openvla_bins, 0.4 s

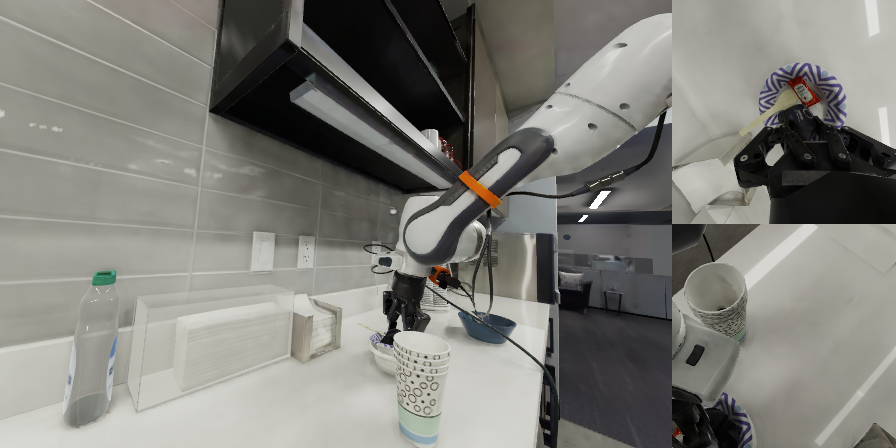R 151 277 575, -16 98 11, 43 17 -89, 47. Camera 299, 6 -99 8

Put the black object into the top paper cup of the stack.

130 82 123 126 128 126 15
